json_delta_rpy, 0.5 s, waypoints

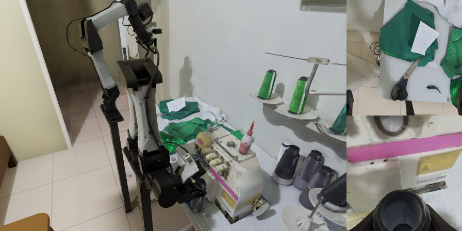R 128 -439 99, 85 -21 -49, -24 -97 0, 40. L 278 269 396, 45 -1 -89, 2 -100 2, 98. Camera -180 -806 659, 42 75 -51, 87 -49 0

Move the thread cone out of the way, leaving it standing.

{"right": {"position": {"x": 5.7, "y": -36.5, "z": 29.0}, "rotation": {"roll": -0.5, "pitch": -0.5, "yaw": 3.1}, "grip": 0.34}, "left": {"position": {"x": -0.1, "y": 0.0, "z": 0.1}}}
